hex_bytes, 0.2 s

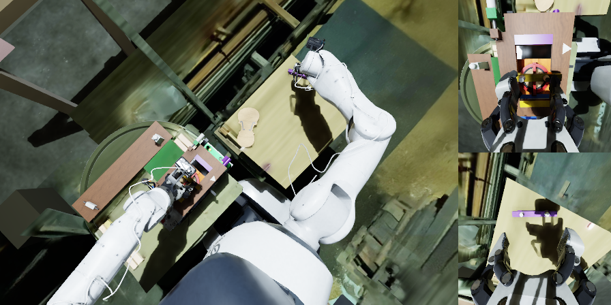R 356 1015 483, 13 92 36, 95 -1 -31, 101. L -156 882 -10, 33 87 36, 74 0 -67, 60. Camera 1132, 0 99 10, 100 0 0

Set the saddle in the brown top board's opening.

80080080080080080027B7DB7FF841800800800D8F
